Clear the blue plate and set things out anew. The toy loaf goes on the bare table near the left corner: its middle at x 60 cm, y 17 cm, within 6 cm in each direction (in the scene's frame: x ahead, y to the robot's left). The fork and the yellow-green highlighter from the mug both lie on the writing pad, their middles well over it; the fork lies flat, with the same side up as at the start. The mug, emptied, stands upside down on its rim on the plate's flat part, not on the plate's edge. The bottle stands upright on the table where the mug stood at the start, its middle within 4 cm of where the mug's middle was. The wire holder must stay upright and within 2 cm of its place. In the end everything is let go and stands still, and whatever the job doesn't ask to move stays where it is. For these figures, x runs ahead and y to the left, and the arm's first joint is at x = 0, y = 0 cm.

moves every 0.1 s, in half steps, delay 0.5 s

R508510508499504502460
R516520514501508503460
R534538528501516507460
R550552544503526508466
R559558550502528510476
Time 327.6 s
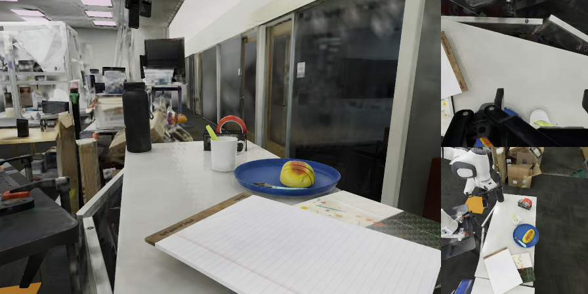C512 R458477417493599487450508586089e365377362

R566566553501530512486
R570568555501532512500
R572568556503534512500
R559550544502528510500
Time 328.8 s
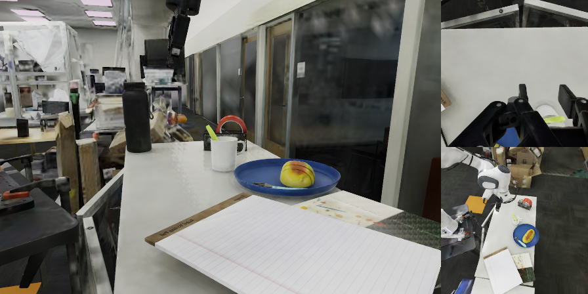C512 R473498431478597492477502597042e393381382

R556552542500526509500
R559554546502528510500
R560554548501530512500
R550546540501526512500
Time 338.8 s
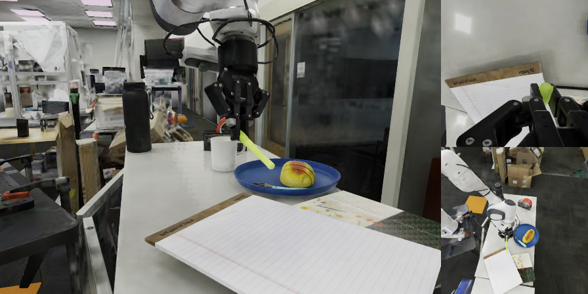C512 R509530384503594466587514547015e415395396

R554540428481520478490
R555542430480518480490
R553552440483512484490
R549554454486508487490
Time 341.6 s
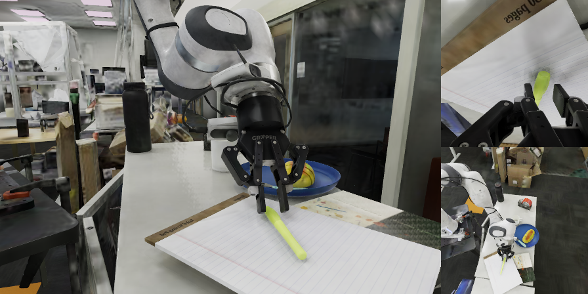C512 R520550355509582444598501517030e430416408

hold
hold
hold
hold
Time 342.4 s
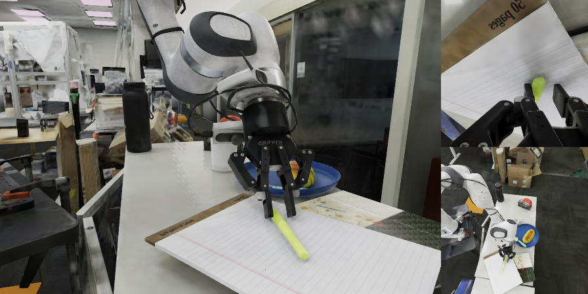C512 R522551355510583445598500518030e432418408

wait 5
R496484505
R496470509
R497442531505490504500
R499414552508480508500
R501416566514470513500
R498428569519462517500
R494450563521458522500
R495466555521454522500
R500476550521454522500
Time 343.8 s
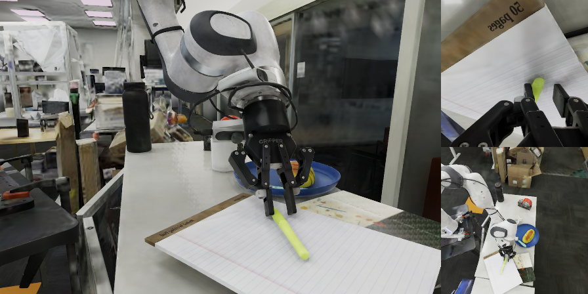C512 R523549358512584446597501523030e430416407

R502480549522452520500
R508484552522452520500
R511484553522452519500
R516484553521452518500
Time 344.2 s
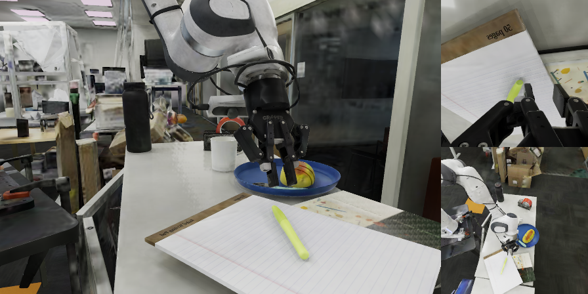C512 R525544371514590458590506543030e428409402

R519484552521452518500
R517486551520452520500
R515488550517452521500
R516492553517452521500
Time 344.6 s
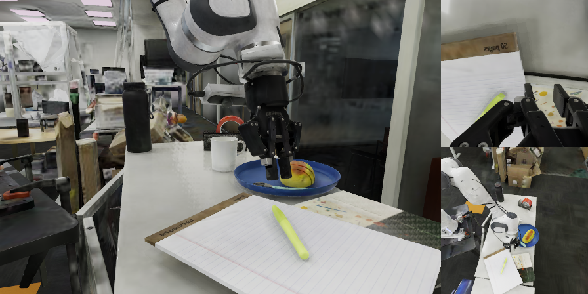C512 R526545380513595472576508565030e430406394

R517498556516454523500
R513502539510466517500
R514512532505476513500
R512520527501482512500
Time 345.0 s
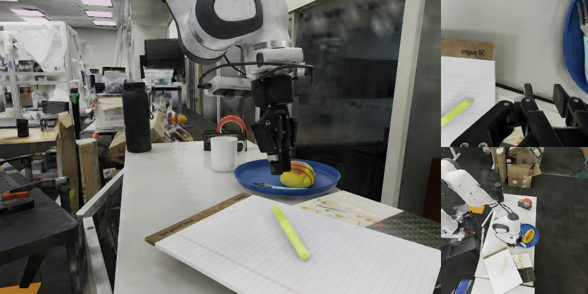C512 R528545390510599488556504583030e432406387

R510522526501486512500
R510520522500488509500
R510514513500492509500
R508510506499494508500
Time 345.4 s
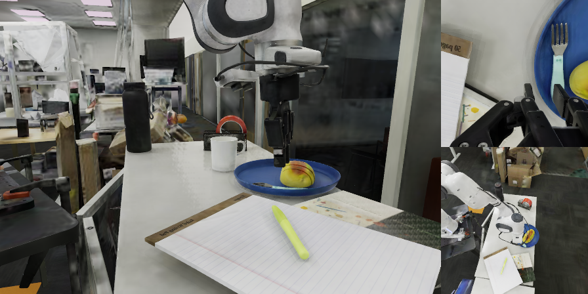C512 R531544400505600498538500592030e435408383

R505508502497496507500
R506508501497498507500
R504510502495498507500
R504510502495500507500
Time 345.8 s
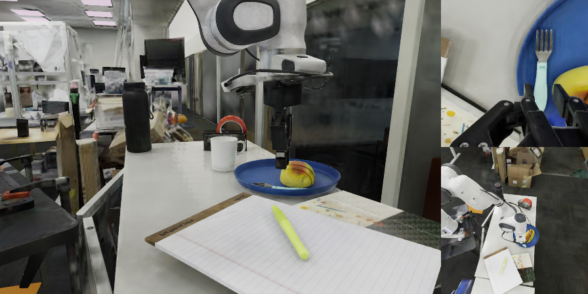C512 R532547406503600501532498595030e437411383

R502508496495500507500
R500504491494500504500
R499502488494500504500
R498500486494500504500
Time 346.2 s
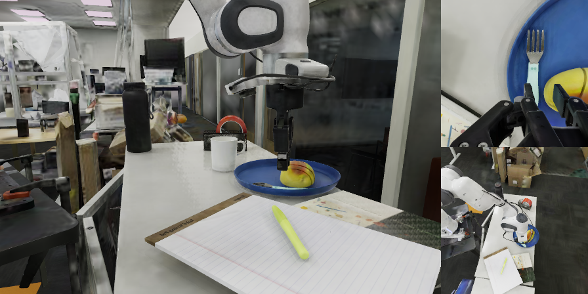C512 R533548408502600502530497595030e439413384

R499498487494500504500
R499498487494500504500
R499498487494500504500
R499500488495500502500
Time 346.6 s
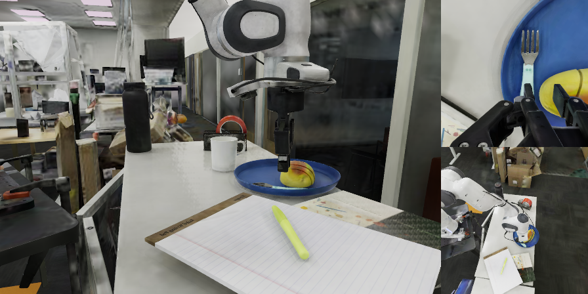C512 R533549410502600502530497595030e439414384

R500500491
R500502496
hold
hold
hold
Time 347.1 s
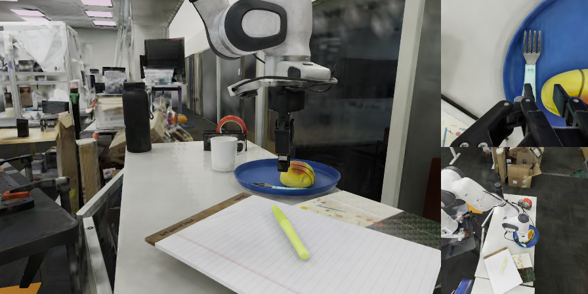C512 R533549409500600502530498595030e439414384

hold
hold
R496508498
R495518498
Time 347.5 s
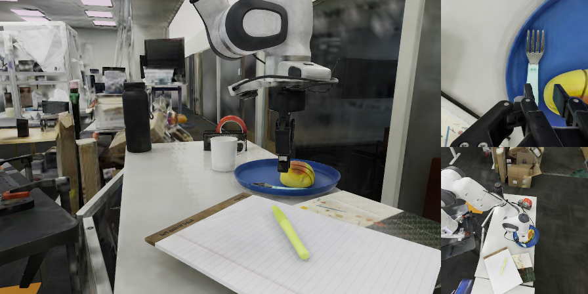C512 R533549408500600500530500596030e439415385

R491526496500498500500
R491532496
R493534497
R496534498
R498534499
R500536500
R500536500
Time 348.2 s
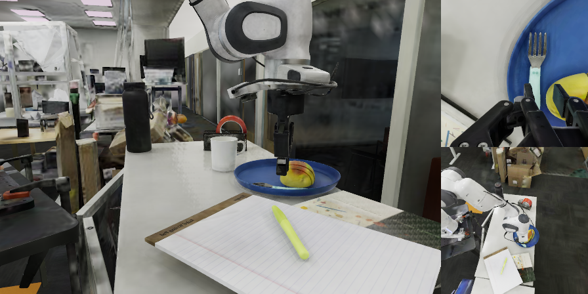C512 R532552408498600500529501596030e440416385

R500536500
R502524501
R504514502
R500500500500500500500
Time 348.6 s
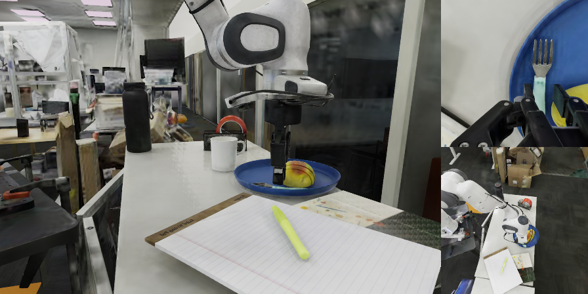C512 R530557407498600500529501596030e441418385

hold
hold
hold
R500500500500500500470
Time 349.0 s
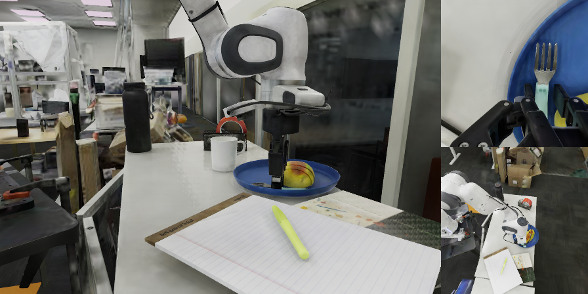C512 R530560407498600500529501596030e442420386

R500502500500500500470
R500502500500500500473
R498504499500500500483
R498504499500500500484
R498504499500500500484
R498490499500500500484
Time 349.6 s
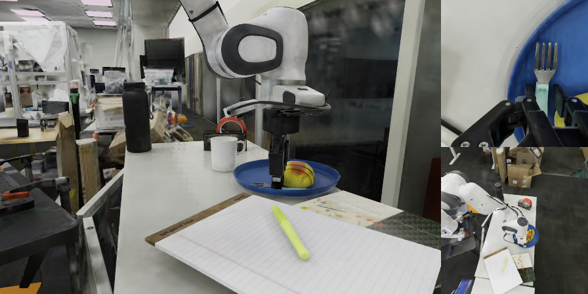C512 R530560407498600500529501596017e442420386

R497474497
R496444494
R494412493
R493406495
R489410495
R483438495
R478464495
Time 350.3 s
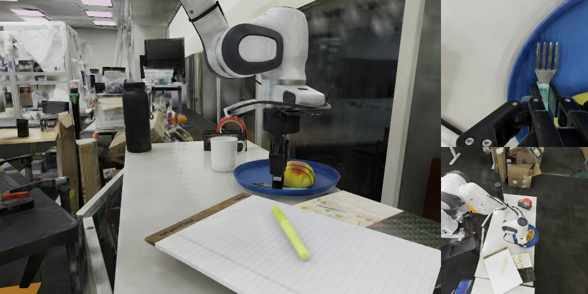C512 R530560407498600500529501596016e442419385

R478480495
R480486496
R482486496
R486484498
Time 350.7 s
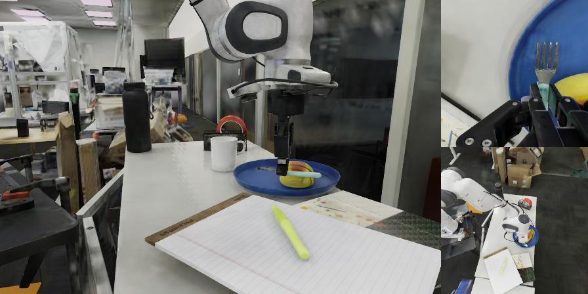C512 R532550407498600499530501595016e440415385

R492484499
R496490500
R500496500
hold
